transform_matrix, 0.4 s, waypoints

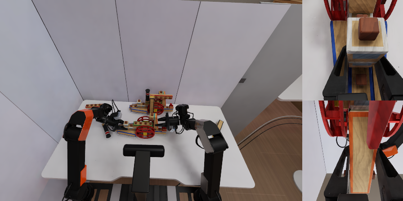R 360 -59 129, 0 97 -24, -100 1 0, 31. L 361 139 63, -2 -87 -50, -100 0 2, 31. Camera -100 -13 808, 70 -1 -72, 3 -100 4
right matrix: -0.004 -1.000 0.005 0.360 -0.235 0.006 0.972 -0.059 -0.972 0.003 -0.235 0.129; gripper: 0.031
left matrix: 0.019 -1.000 -0.016 0.361 -0.501 0.004 -0.866 0.139 0.865 0.024 -0.501 0.063; gripper: 0.031

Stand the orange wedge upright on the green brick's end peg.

right matrix: 0.007 -1.000 -0.016 0.357 -0.231 -0.018 0.973 -0.046 -0.973 -0.003 -0.231 0.132; gripper: 0.000
left matrix: 0.011 -1.000 -0.016 0.358 -0.501 0.009 -0.866 0.131 0.866 0.018 -0.500 0.065; gripper: 0.000
